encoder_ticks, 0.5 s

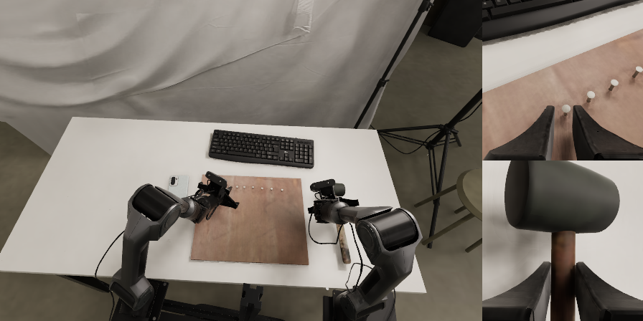R joints 28 103 -35 -78 36 83, 324 -313 55, 46 -44 -77, 0 -87 49, 19. L joints -25 117 -40 1 -35 -4, 380 81 33, 70 -38 -60, -48 -88 0, 14. Camera -104 15 946, 56 2 -83, 5 -100 1
2369,3214,1646,1158,2461,2988,19,1763,3376,1591,2054,1646,2002,14

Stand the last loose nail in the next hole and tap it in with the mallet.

2370,3258,1644,1098,2505,3047,0,1763,3376,1591,2054,1646,2002,14
